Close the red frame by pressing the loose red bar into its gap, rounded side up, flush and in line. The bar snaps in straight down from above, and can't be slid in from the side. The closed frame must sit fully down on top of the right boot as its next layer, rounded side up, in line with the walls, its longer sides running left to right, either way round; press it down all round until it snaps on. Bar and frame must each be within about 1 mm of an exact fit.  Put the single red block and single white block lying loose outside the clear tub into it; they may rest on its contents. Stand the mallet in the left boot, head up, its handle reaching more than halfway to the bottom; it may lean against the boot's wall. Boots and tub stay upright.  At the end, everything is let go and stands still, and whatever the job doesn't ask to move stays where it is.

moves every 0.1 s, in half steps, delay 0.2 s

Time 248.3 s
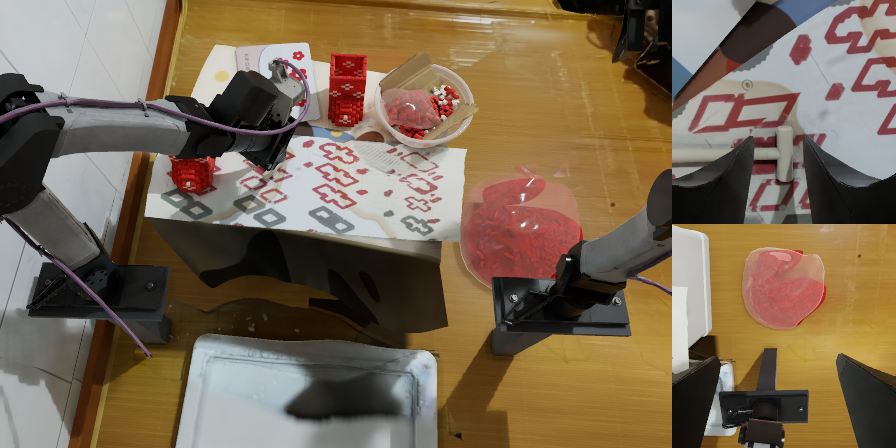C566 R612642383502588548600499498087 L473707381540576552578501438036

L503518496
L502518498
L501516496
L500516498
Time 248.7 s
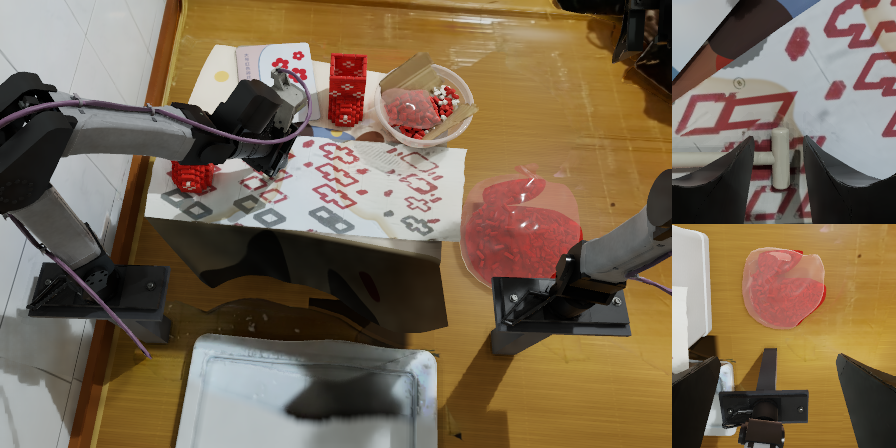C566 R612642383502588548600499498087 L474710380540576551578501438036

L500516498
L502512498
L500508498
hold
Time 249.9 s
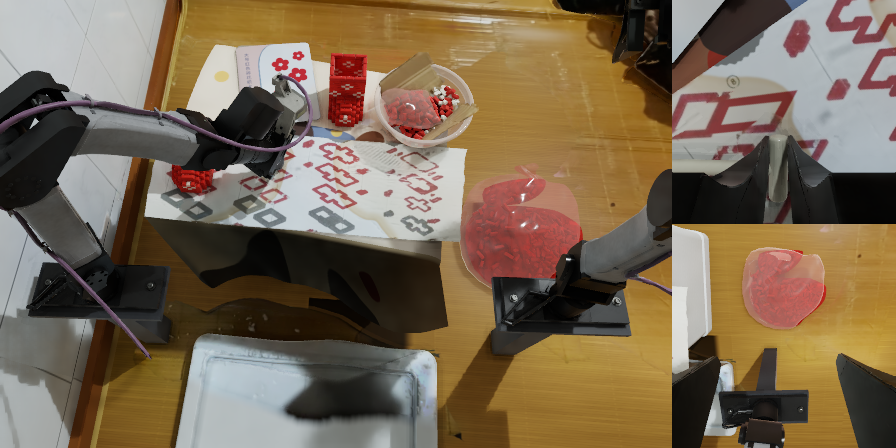C566 R612642383502588548600499498087 L474713379540576551578501438013

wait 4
L519462509503500494490
L535422518508500489490
L541376523511500486490
L548334530514500480490
L542354529516500478490
L522354524513500482490
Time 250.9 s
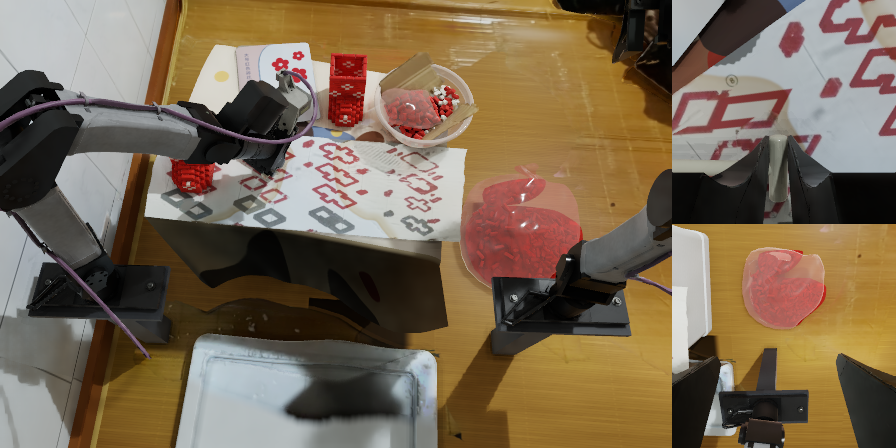C566 R612642383502588548600499498087 L475708379539578550578501438013

L494360511508500491490
L479342515508500491490
L494360521513502484490
L484362524513502484490
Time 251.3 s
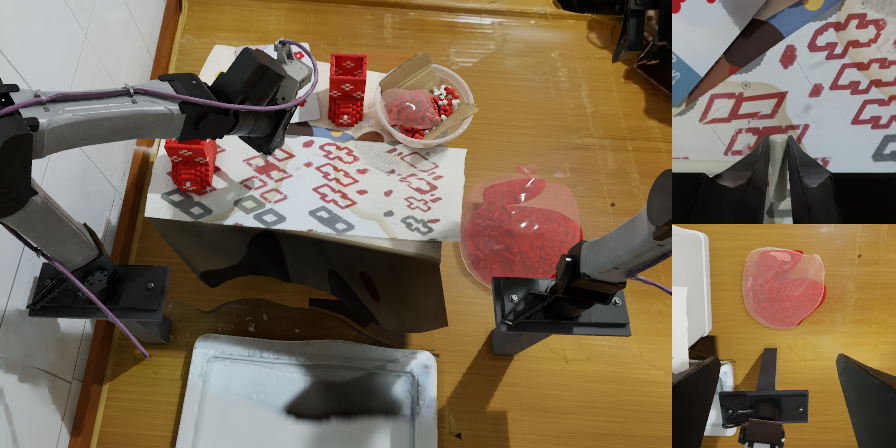C566 R612642383502588548600499498087 L475692380539577550578501438013

L463374516502502486490
L448364518499500482490
L455372517495498469490
L462394510488498461490
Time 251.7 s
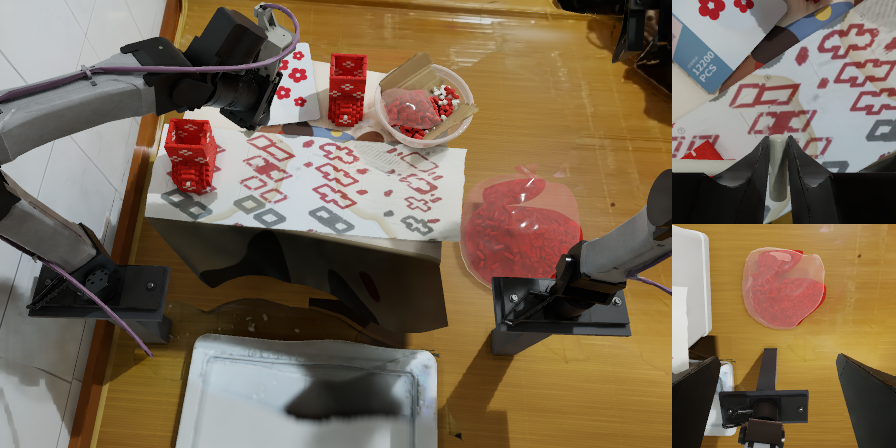C566 R612642383502588548600499498087 L469678382538578550580499440013

L469420501481498458490
L478428498478498454490
L485424495477498447490
L487418494479496446490
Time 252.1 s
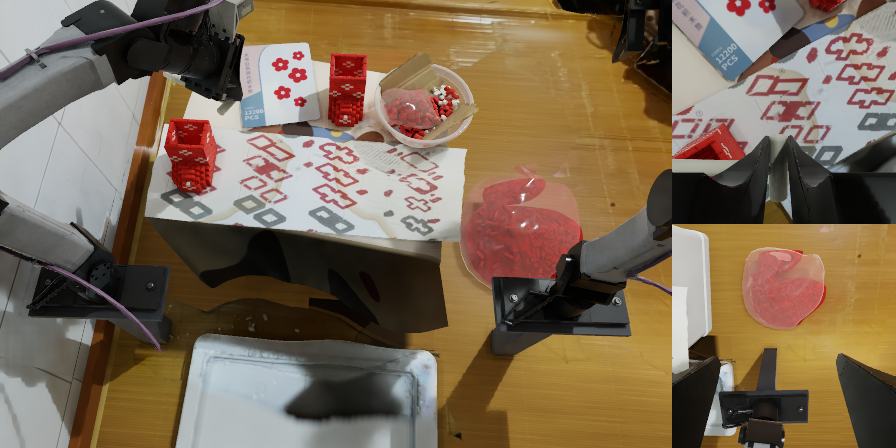C566 R612642383502588548600499498087 L459668385545577545584481448013

L488418490479496444490
L490420488479496444490
L488428488477494443490
L491436484477494445490
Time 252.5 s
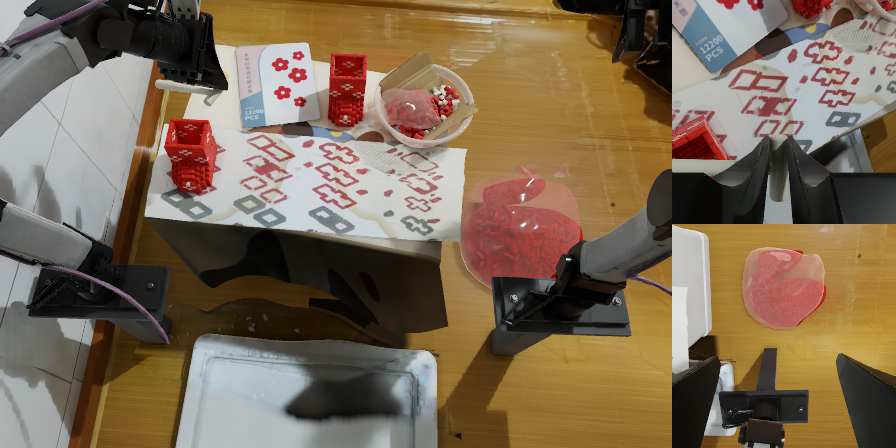C566 R612642383502588548600499498087 L455664387557572540581459458013

L491448482475494445490
L491458480473496445490
L492464478473496447490
L494466477473494447490
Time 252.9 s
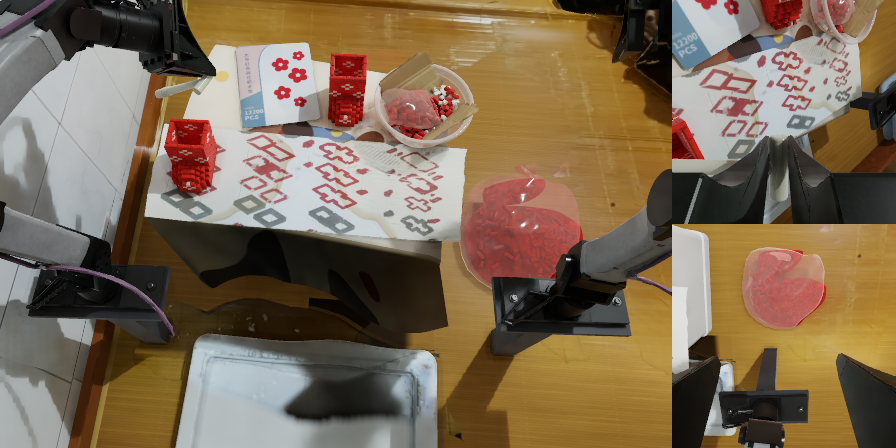C566 R612642383502588548600499498087 L451659388569562537572436472013

L496466475473494447490
L496466475471494446490
L496470477474496449490
L495474479478496454490
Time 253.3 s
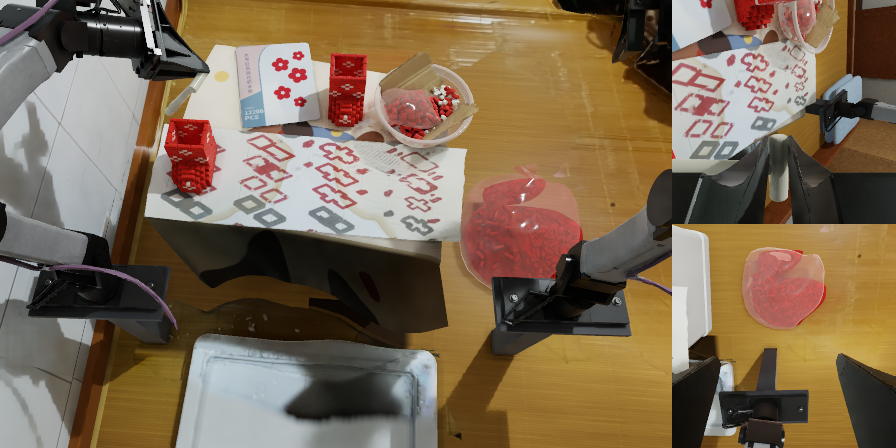C566 R612642383502588548600499498087 L449659389579549536556418487013

L495474479480498460490
L498472477487502471490
L499470480491504482490
L499468482498506487490
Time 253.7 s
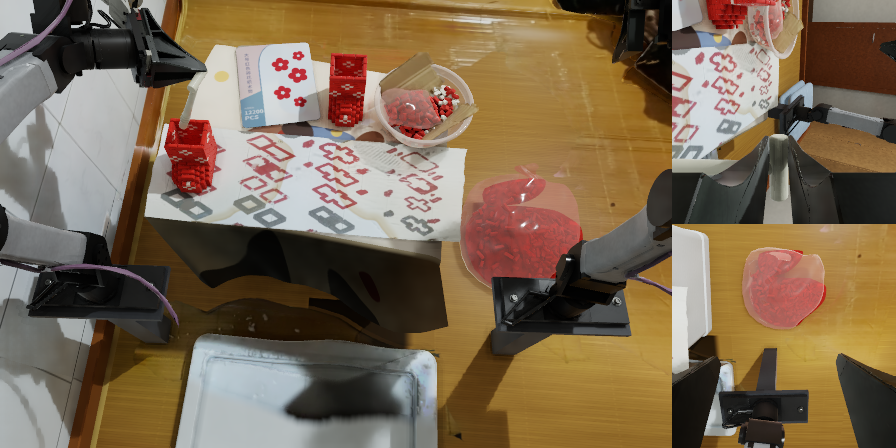C566 R612642383502588548600499498087 L448660389586537536539408500013

L498470486504504490490
L496472485505504493490
L496474487505504495490
L498478489505504495490
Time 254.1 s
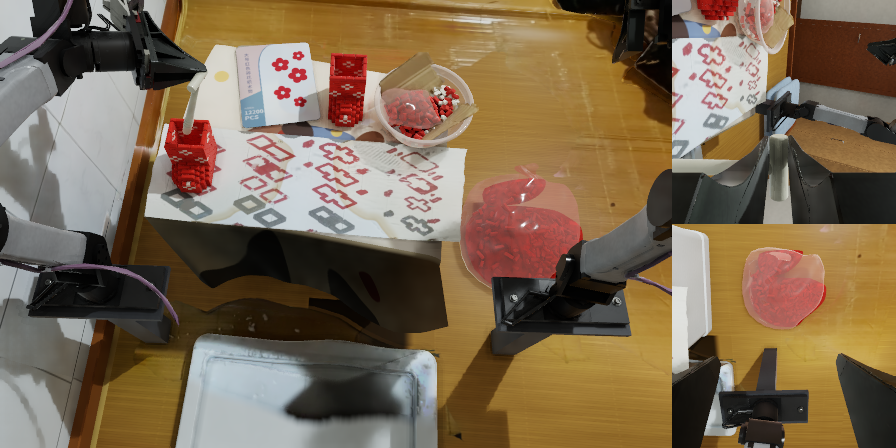C566 R612642383502588548600499498087 L448659388587534535535407504013

L499488494
L501492496
L500494500
hold
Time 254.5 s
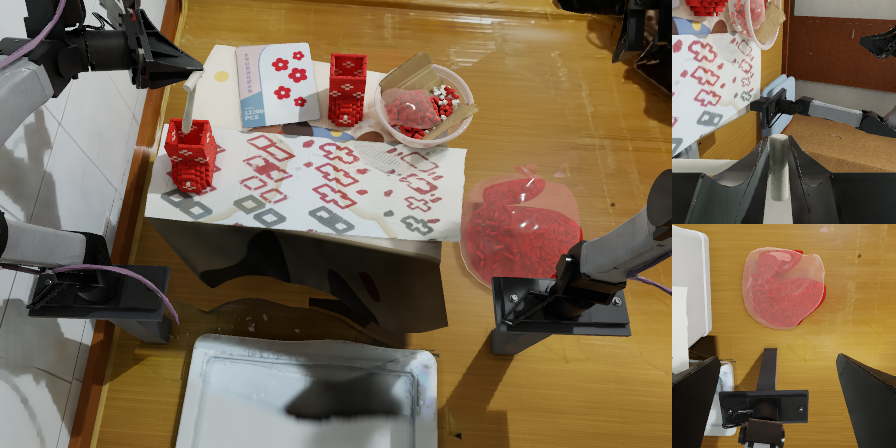C566 R612642383502588548600499498087 L448656387589532534533406502013

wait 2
L495514505
L490530509
L487554506
L487578502
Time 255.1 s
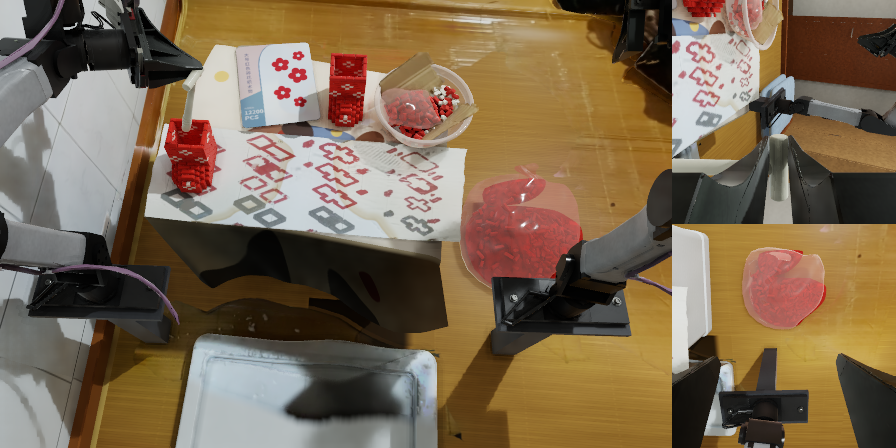C566 R612642383502588548600499498087 L447656387589531535533405500013

L490586500495502503490
L492580499493502503490
L494568497
L496548497
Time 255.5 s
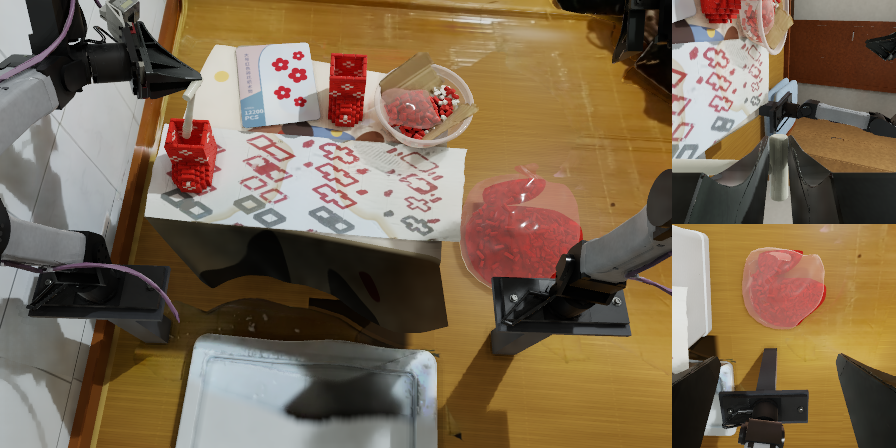C566 R612642383502588548600499498087 L445664388588530536532405500013

L496544497
L496540499
L496544497
L499542496
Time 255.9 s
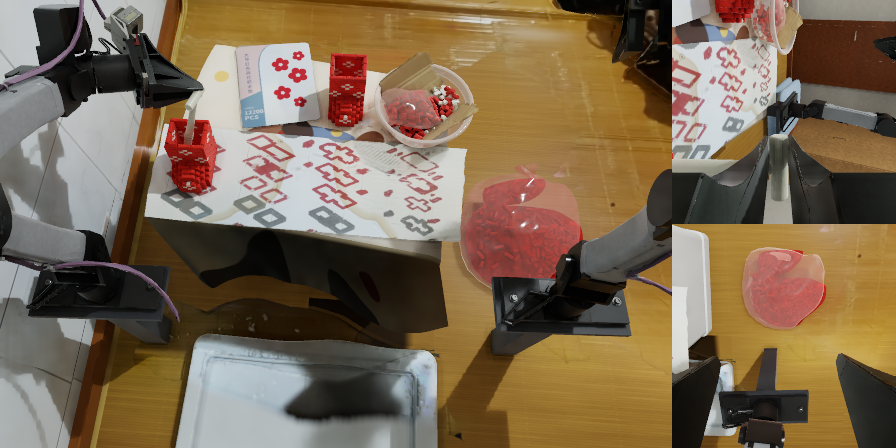C566 R612642383502588548600499498087 L445670388588531536533405500013

L499536496
L498534498
L498536498
L496538497
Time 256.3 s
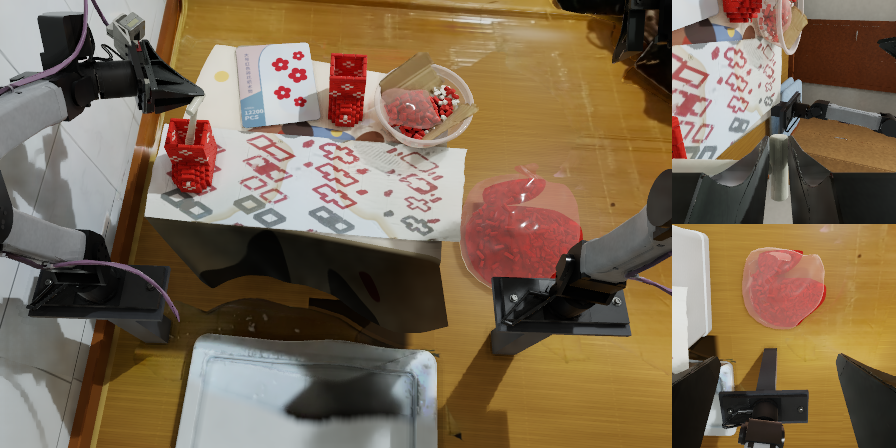C566 R612642383502588548600499498087 L444673388588531535533405500013

L497534495
L499528496
L501522496
L501522496
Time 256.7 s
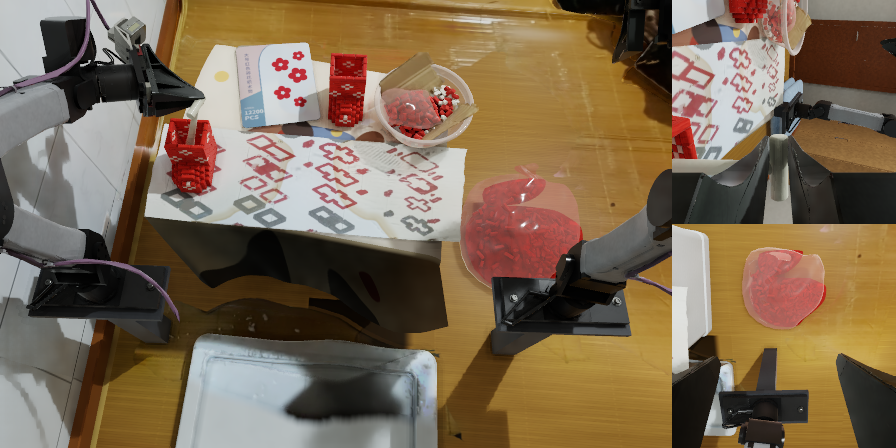C566 R612642383502588548600499498087 L444675388588531535533405501013

L501522496
L501522496
L501518496
L500508498
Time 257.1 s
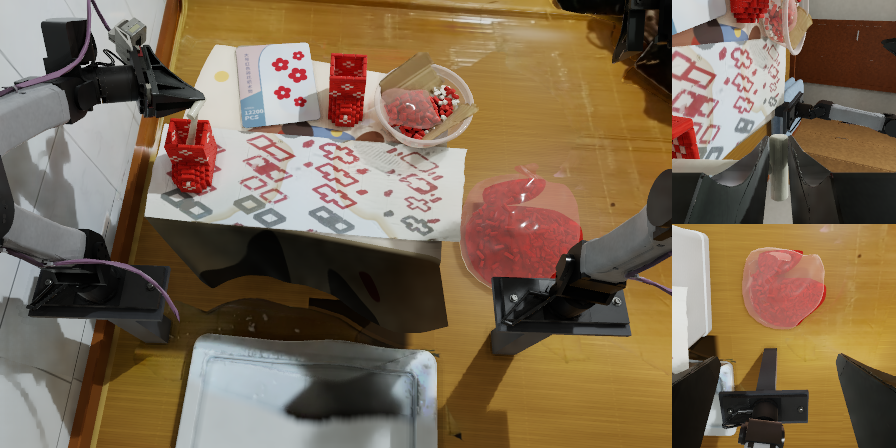C566 R612642383502588548600499498087 L444676388588531535533406501013

hold
hold
L500502500500502500523
L500500500500500500523
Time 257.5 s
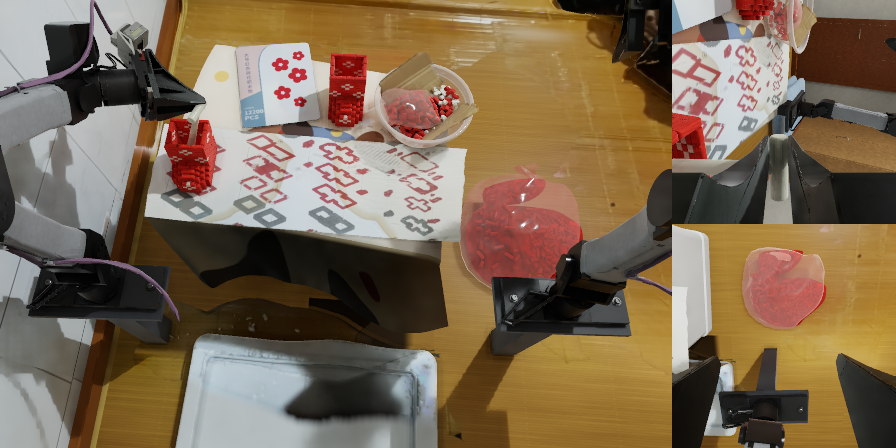C566 R611642383502588548600499498087 L444678388588532534533406501013

L500500500500500500519
hold
hold
hold
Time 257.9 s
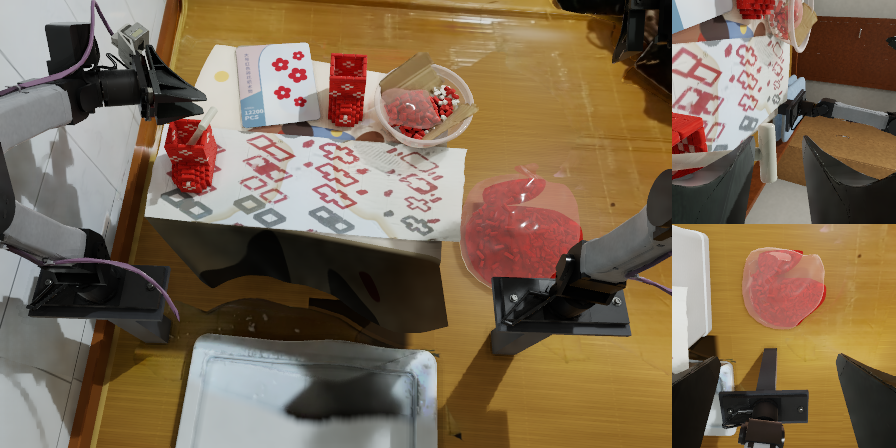C566 R611642383502588548600499498087 L444678387589532534533406501035

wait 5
L489492496
L477488492
L454474484
L439456479512502500500
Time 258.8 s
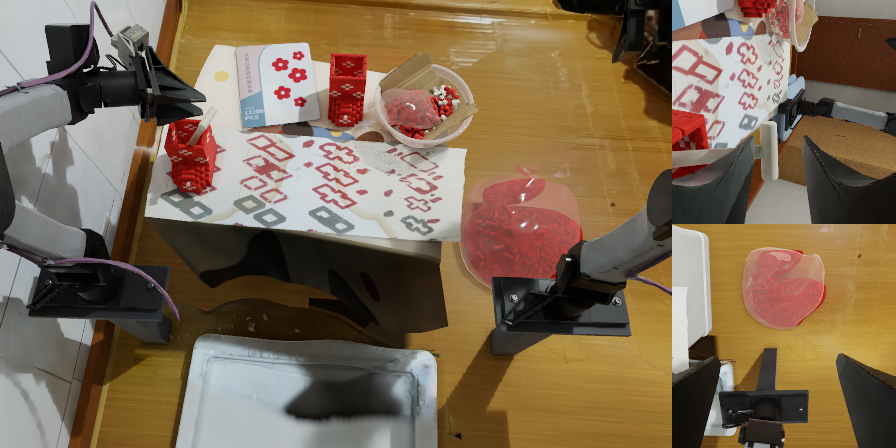C566 R611642383502588548600499498087 L443679387588533534533406504035

L432424484522504500500
L433398489532508501500
L442396494536510502500
L449406499542510505500
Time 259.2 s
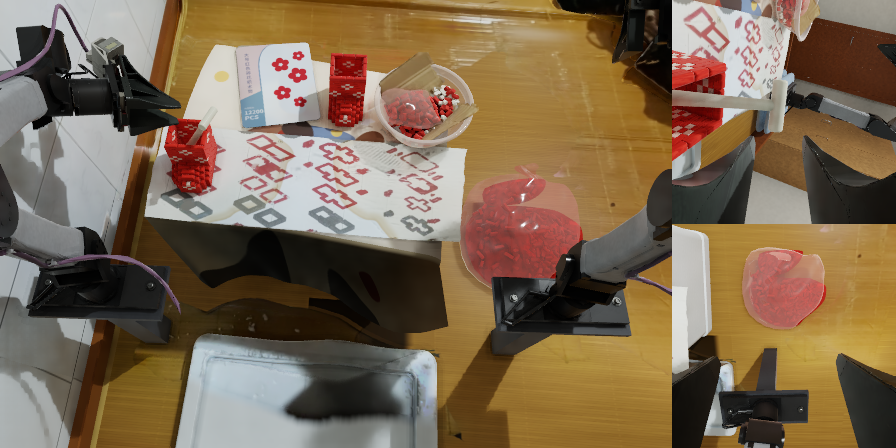C566 R611642383502588548600499498087 L431673380588536532531407519035

L468440507538510504500
L484470511532508505500
L494486511522506504500
L496486510514504500500
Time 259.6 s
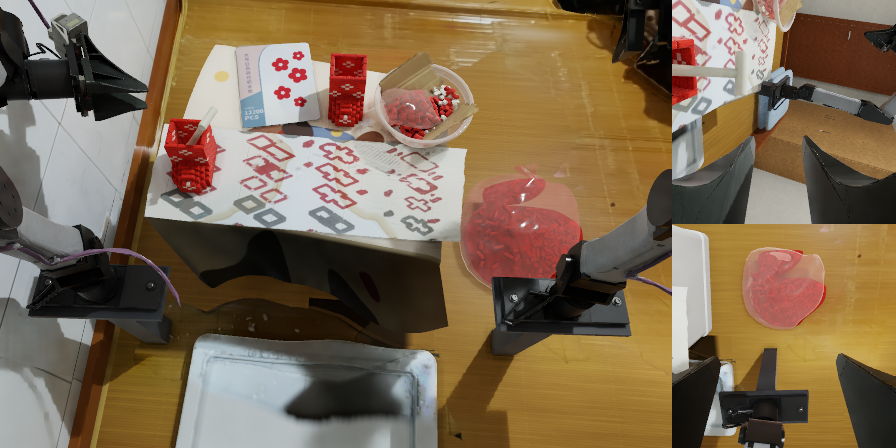C566 R611642383502588548600499498087 L426663379588533533532406509035

L497486508508502499500
L496486510506502499500
L497488508
L499492504
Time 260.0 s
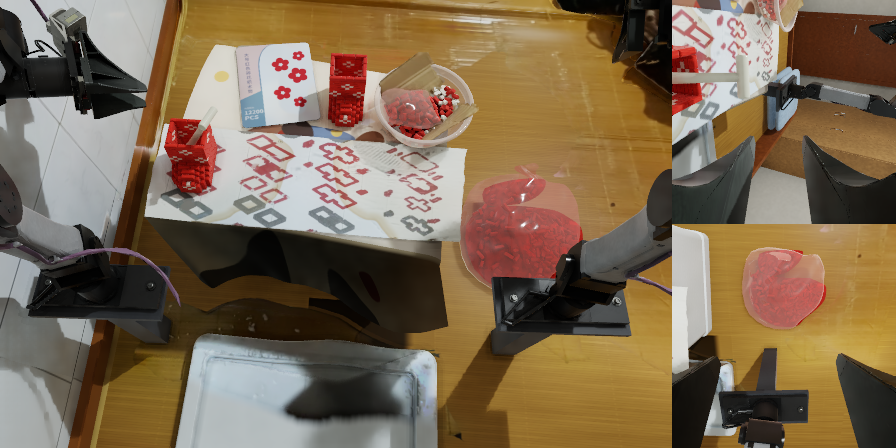C566 R611642383502588548600499498087 L425662379589532533533406503035

L500496502
hold
hold
hold
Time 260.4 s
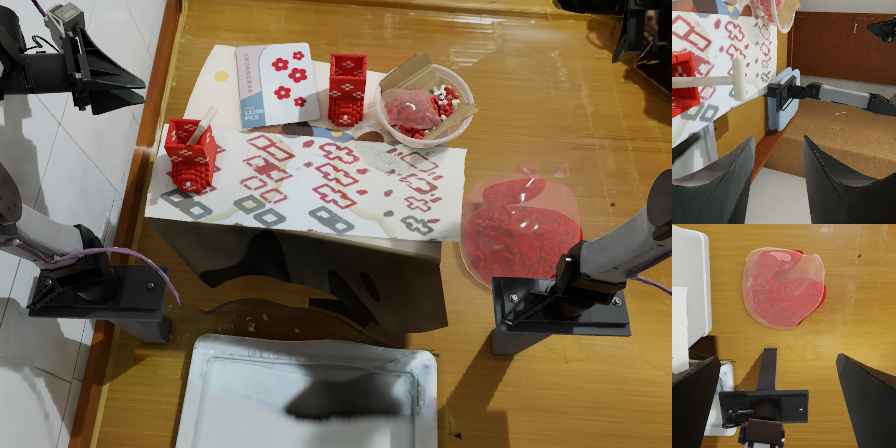C566 R611642383502588548600499498087 L425661380589531533533406501035

hold
hold
hold
hold
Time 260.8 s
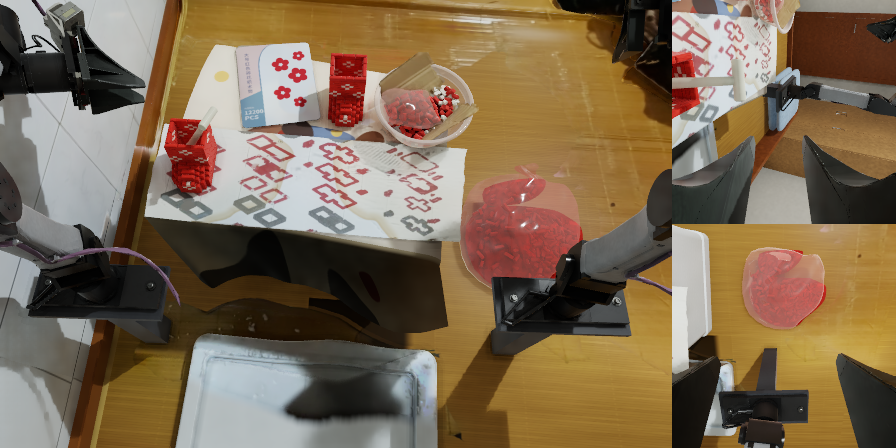C566 R611642383502588548600499498087 L425661380589531533533406501035

hold
hold
hold
hold
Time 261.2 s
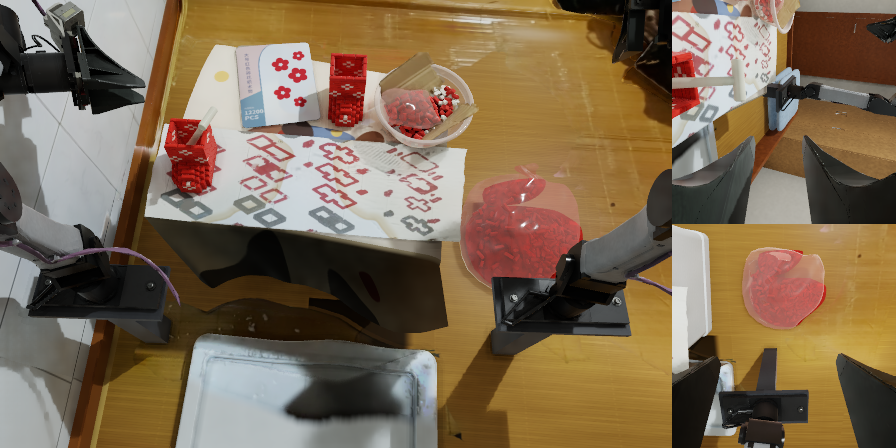C566 R611642383502588548600499498087 L425661380589531533533406501035

hold
hold
hold
hold
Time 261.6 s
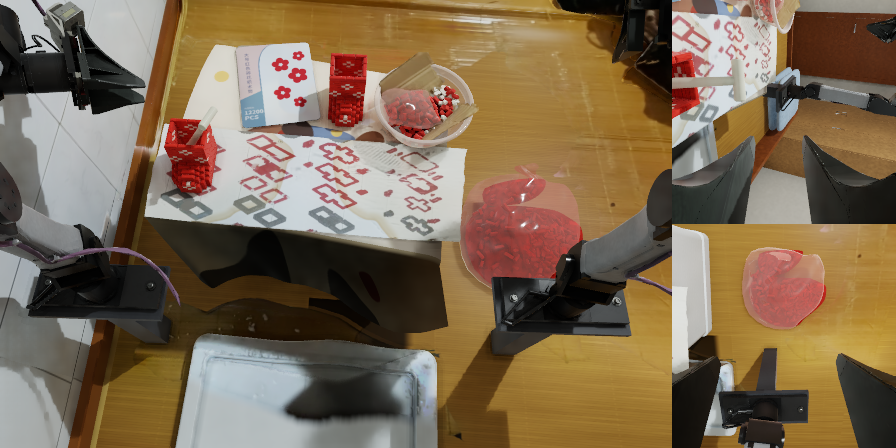C566 R611642383502588548600499498087 L425661380589531533533406501035

done
